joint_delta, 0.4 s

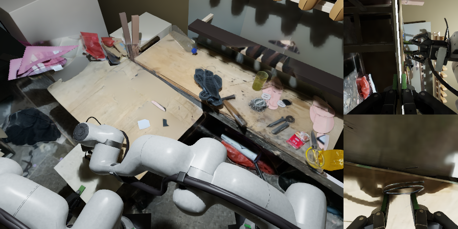R joints 64 61 -3 -63 -14 124 -80, 407 354 13, 23 -10 -97, 46 89 1, 35. L joints 63 64 24 -127 -69 70 107, 195 501 -22, 85 -53 4, -3 3 100, 4. Camera -1 52 1046, 48 1 -88, -3 -100 -2

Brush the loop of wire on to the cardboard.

R509523524520528486521501 L484488495480498510507496
